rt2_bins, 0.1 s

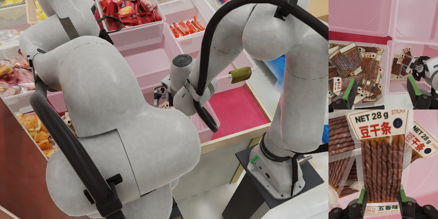R 335 -60 64, 0 -5 -100, 92 -39 1, 52. L 433 224 425, 19 -20 -96, 6 -98 21, 83. Camera -283 304 1113, 53 -24 -82, -41 -91 0

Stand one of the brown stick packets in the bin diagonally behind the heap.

0 128 129 138 128 128 128 221 134 121 126 126 134 130 19
